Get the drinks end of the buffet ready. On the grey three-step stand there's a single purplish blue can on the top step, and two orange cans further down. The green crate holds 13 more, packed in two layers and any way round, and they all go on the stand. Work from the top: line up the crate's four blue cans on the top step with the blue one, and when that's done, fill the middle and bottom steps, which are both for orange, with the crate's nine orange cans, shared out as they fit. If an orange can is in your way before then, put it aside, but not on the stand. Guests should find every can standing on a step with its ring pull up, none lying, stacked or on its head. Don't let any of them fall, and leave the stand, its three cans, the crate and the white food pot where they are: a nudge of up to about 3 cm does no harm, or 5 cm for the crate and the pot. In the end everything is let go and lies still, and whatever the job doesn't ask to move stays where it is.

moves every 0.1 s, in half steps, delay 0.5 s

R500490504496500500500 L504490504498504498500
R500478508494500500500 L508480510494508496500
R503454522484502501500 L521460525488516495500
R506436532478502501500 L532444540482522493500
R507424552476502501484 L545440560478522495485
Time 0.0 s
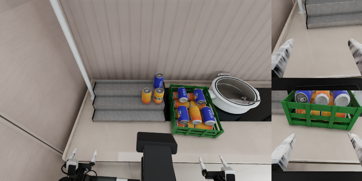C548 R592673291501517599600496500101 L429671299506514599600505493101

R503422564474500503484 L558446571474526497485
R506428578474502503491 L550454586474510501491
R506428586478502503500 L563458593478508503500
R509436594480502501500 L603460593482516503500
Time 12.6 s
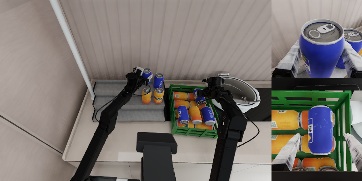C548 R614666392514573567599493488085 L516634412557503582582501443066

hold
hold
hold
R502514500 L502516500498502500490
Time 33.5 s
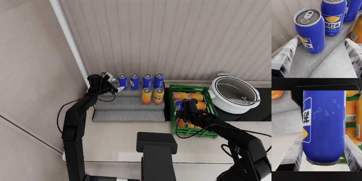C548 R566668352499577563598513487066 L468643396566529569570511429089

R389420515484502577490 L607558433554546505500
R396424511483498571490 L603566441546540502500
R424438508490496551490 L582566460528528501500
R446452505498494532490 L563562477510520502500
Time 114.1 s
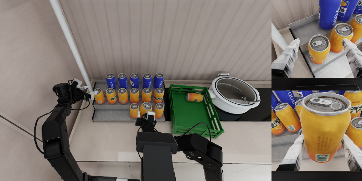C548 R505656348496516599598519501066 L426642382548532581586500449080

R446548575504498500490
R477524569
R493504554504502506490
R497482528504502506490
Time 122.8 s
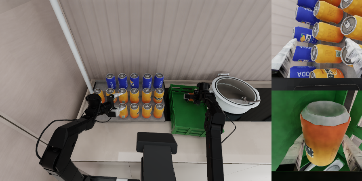C548 R615698408511579560507439579066 L480647359580522556501592461089

R397374451513534561490 L563518471518516509500
R387402441503534568490 L533510486508508504500
R387414437495534570490 L516506493
R389418431489536571490 L506502498
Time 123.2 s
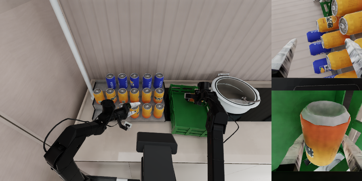C548 R612691402510581557515442580066 L502649348588519543475596509089

R388418429487536569490
R386424425483534569490
R386430423477534569490
R386436423469532568490
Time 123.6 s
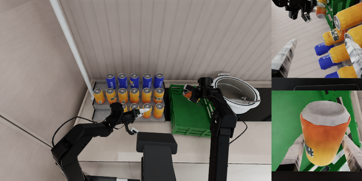C548 R596673394493580560553452570066 L511651344591519537471593524089

R384440424465530566490
R376454428461526562490
R371462432457522560490
R369476446458514552490
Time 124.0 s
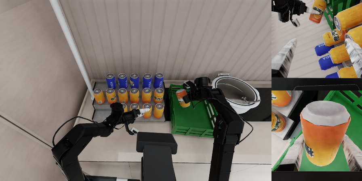C548 R574662380470578554586497552066 L511651343591519537471593524089

R372488458462508542490
R403494475475504527490
R431498485487500517490
R468490496496500510490
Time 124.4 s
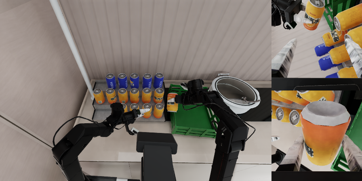C548 R549654363445573541583554516066 L512652343591519536471593524089

R486482503504498508490
R494480502506498506490
R494480502506500506490
R496480502506500504490
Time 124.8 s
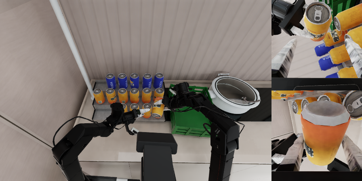C548 R528655356432567528568573492066 L512652343591519536471593524089

R496478502506500504490
R496480502506498504490
R498486500
R498494500
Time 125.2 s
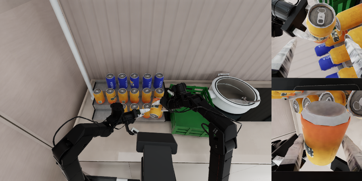C548 R526656355430566527567574491066 L512652343591519536471593524089

hold
hold
hold
hold
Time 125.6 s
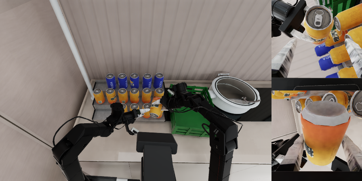C548 R525654356429565528566575492066 L512652343591519536471593524089

L520502507
L543502514500502502500
L567510521
L579518524496504502500
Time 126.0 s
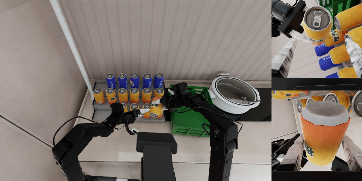C548 R525653356429564528565575493066 L512652343591519536471593524089

L569524519496504502500
L551528514
L526522507496502502460
L512514503498502502460
L502508502498500502460
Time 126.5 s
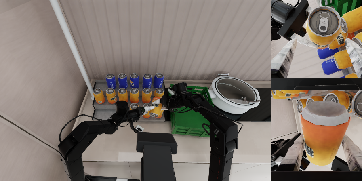C548 R525653356429564528565575493066 L520650347592518536472593526089

L502502500500500500460
L500500500500500500460
L500502498500500500460
hold
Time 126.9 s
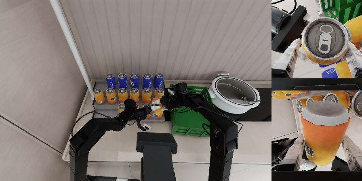C548 R525653356429564528565575493066 L528653349592519535472593525071

hold
R498508502498500500520 L500488498
R498514502498500500520 L498474498502500498490
R514506497498500498518 L496468496
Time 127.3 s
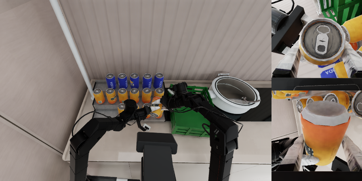C548 R525653356429564528565575493066 L528653349592519535471593524066

R534498490496502496500 L496454496508500492490
R547484486500500496500 L476446503501496488490
R551476485506500494500 L458444508495490486490
R537488486524496491500 L410440512479478483490
R521500487540490490500 L371432518467466478490
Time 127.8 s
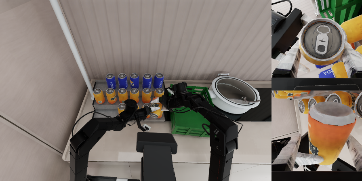C548 R524652356428563529564576494083 L528655349591522535469592523066

R517518479547488488500 L344426512459458472490
R515526473549488486500 L338422502456454468490
R516530463549490484500 L339436490452450464490
R518530459551490485500 L343448486448446462490
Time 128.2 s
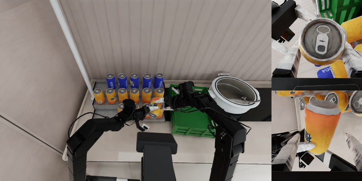C548 R531646353427561531565576502085 L524652348591522535472595513066

R522532449551492485500 L355468483442442459490
R527534445551494485500 L363480485436440457490
R531530436553496485500 L380498494434436455490
R535528434553498485500 L390510503434434455490
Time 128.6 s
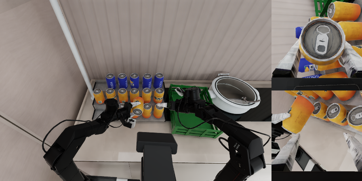C548 R533644350427550546567565536085 L498649349582527550489594467066

R535526430549500486500 L407536529436434459490
R537526432545502488500 L416558550436436461490
R530524448532504490500 L440576575455452472490
R522526465518504493500 L458594588469468483490
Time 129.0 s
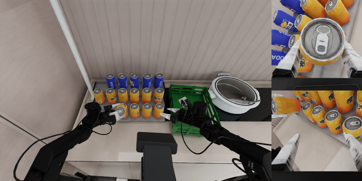C548 R536645341426533559568537564085 L473650347568537564534561429066

R511522485506504496500 L478580575484484493490
R508524498496504496500 L487564553492494498490
R504520504494504496500 L493528530
R504518504494502496500 L497504516
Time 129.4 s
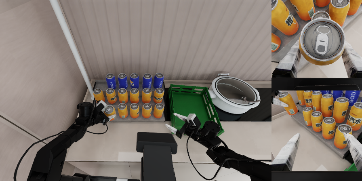C548 R541644329427515566568508573085 L458658350552551568573515433066

R504518504494502496500 L498490508
R504518504494504496500 L498484508506498498490
R504516504496502496500 L498482506506498498490
R502512502 L498482506506500500490
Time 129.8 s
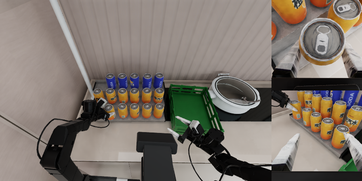C548 R543645325427509568569500573085 L453674362547558566582500443066

R502508502 L498486504
R500504500 L498488504
L500494502
L500496502
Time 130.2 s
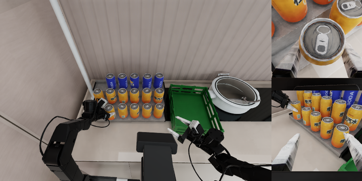C548 R543646325428510569569500572085 L453675363546559566582499443066

hold
hold
hold
hold
